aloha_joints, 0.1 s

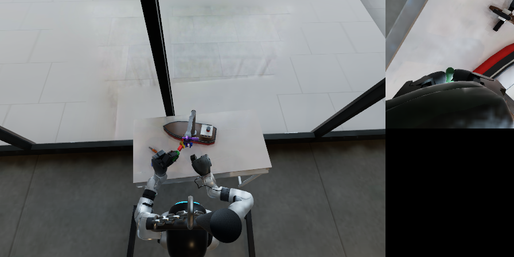R joints -35 -41 77 -15 -60 55 -10, 305 -56 81, 44 10 -89, 64 66 39, 10, tips -28 78 129, -22 89 127, -57 44 58. L joints -15 22 -18 10 50 -27 69, 299 56 216, 52 -85 7, 4 10 99, 24, tips 23 62 121, 23 90 125, 50 34 46. Camera 26 -8 1100, 42 -2 -91, -2 -100 1
[-0.264, 0.387, -0.311, 0.183, 0.875, -0.476, 1.210, 0.26, 0.023, 0.062, 0.121, 0.023, 0.090, 0.125, 0.050, 0.034, 0.046, -0.618, -0.721, 1.340, -0.262, -1.043, 0.956, -0.169, 0.10, -0.028, 0.078, 0.129, -0.022, 0.089, 0.127, -0.057, 0.044, 0.058]

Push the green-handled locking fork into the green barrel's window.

[-0.264, 0.387, -0.311, 0.183, 0.875, -0.476, 1.210, 0.00, 0.023, 0.062, 0.121, 0.023, 0.090, 0.125, 0.050, 0.034, 0.046, -0.537, -0.866, 1.179, -0.392, -0.830, 0.757, -0.399, 0.00, -0.028, 0.078, 0.129, -0.022, 0.089, 0.127, -0.057, 0.044, 0.058]
